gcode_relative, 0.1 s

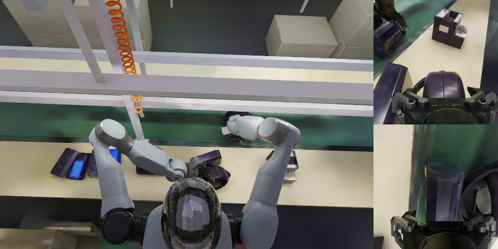R 609 -342 85, 33 -35 -88, 94 17 28, 101. L 326 -161 139, 19 -74 -65, -91 -38 16, 101. Camera -86 19 1341, 51 0 -86, 3 -100 2

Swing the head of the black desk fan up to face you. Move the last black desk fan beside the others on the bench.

T1 G91 G1 X0.6 Y0.2 Z0.6 A0.0 B0.0 C0.0 S61.4
T2 G91 G1 X-0.2 Y0.9 Z-0.9 A0.0 B0.0 C0.0 S61.0
